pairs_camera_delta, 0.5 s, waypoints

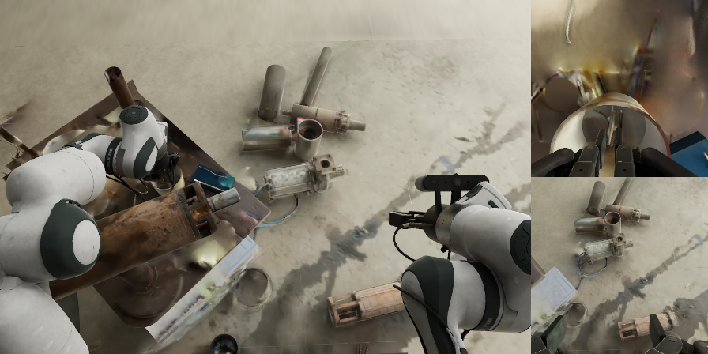R 332 86 819, -4 -2 100, 100 0 4, 89. L -333 -1 1223, -2 44 90, 77 -57 30, 15. Camera 1158, 1 -45 -90

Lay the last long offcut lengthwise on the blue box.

L: position x=-59 y=-63 z=-37 rotation rx=-0.7 ry=+0.6 rz=-0.1 grip=+16
